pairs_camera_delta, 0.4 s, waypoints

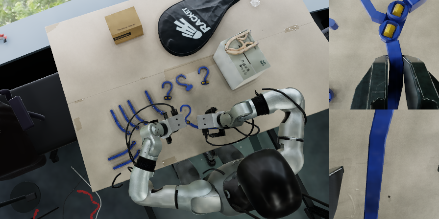R 174 61 901, -33 22 92, -13 -97 19, 76. L 50 64 879, 57 -7 82, 36 92 -17, 11. Camera 942, 0 -18 -98

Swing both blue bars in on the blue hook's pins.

R: position x=+4 y=-38 z=+9 rotation rx=+0.5 ry=-0.5 rz=-0.4 grip=-1 | L: position x=+0 y=-2 z=+0 rotation rx=+0.1 ry=+0.5 rz=+3.0 grip=-11
